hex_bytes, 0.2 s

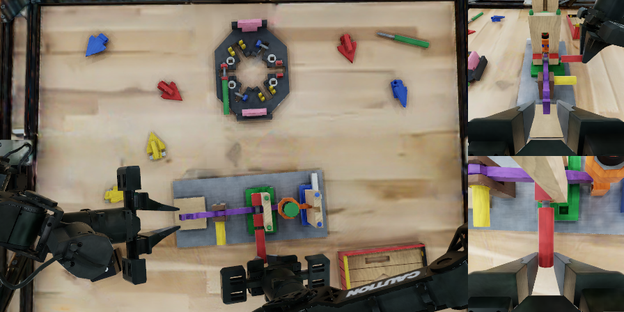R 27 810 -147, -26 94 23, 96 25 9, 16. L -129 751 -68, 82 57 6, 7 1 -100, 26. Camera 870, -3 100 5, 100 3 0

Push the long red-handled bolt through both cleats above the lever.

8227FD80C800800800FFF800800800800800800AAA
